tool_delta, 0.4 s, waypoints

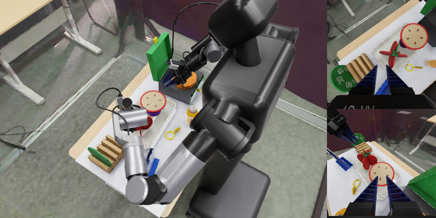R 4 971 783, -78 58 -25, -30 0 95, 26. L -160 997 576, -16 86 48, 93 -3 36, 29. Camera 1182, 0 84 55, 100 0 0

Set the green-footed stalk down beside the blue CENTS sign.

R500500500500500500501 L523551512491508520501
